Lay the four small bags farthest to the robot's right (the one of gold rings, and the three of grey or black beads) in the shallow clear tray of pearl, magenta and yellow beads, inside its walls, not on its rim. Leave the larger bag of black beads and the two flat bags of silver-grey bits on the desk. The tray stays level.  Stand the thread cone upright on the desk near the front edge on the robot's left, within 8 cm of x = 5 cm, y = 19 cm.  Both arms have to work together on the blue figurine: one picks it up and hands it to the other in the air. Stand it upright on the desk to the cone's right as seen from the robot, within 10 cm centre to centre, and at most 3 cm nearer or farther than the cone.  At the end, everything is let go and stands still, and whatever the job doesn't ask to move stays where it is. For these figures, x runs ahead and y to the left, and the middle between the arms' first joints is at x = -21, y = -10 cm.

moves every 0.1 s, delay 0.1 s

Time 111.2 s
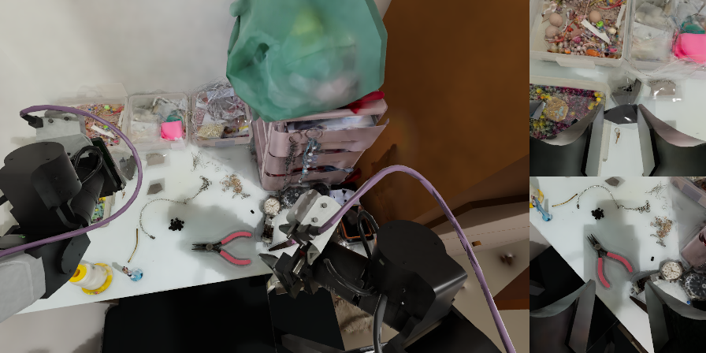C562 R509605277424537554558501582052 L428619319479540589597498524034

L477519478488500498490
L474518478488499498490
L474518478488500497490
L478517481489500497490
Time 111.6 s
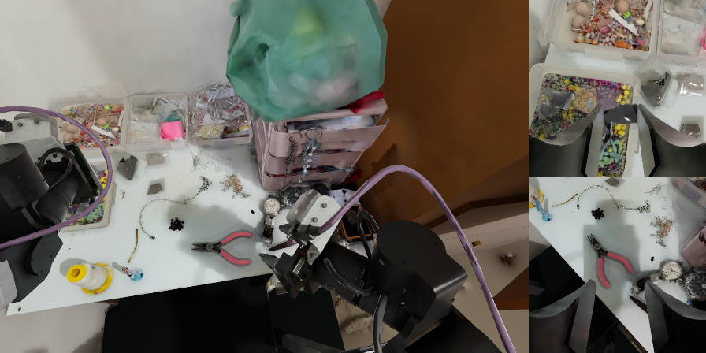C562 R509605277424537554558501582052 L418620314476545586596499528034

L474516481489499497490
L475516482490499496490
L480513486491500496490
L479515487491499496490
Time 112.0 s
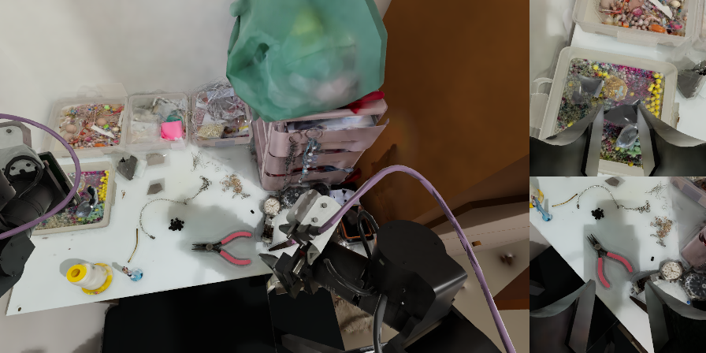C562 R509605277424537554558501582052 L407623309472552581595500532034

L484518490491500496490
L484521489491499496490
L488523490491499496490
L497528493492501496490
